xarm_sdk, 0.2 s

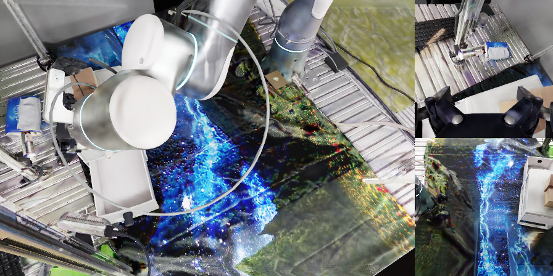R 752 49 262, 42 -57 -71, -47 -80 36, 95. Camera 614 504 895, -24 -39 -89, -88 47 3
arm.set_servo_cartesian([751.8, 48.8, 262.0, 152.9, -37.0, -13.4])
arm.set_gripper_position(849)

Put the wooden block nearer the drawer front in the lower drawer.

arm.set_servo_cartesian([745.2, 3.8, 280.2, 168.6, -37.7, -46.1])
arm.set_gripper_position(846)
